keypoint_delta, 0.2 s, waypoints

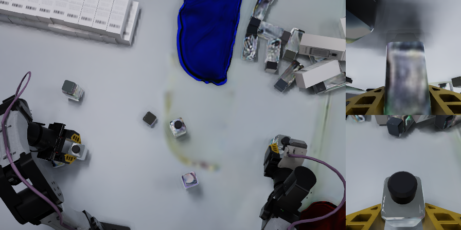R 303 1195 124, 12 58 81, 98 6 -19, 34. L -273 1197 122, 58 79 -20, 27 4 96, 34. Camera 1259, 0 98 18, 100 0 0

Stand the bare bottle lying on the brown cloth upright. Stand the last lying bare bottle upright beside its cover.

R496505502542488502475482515 L500507500508485475528489541
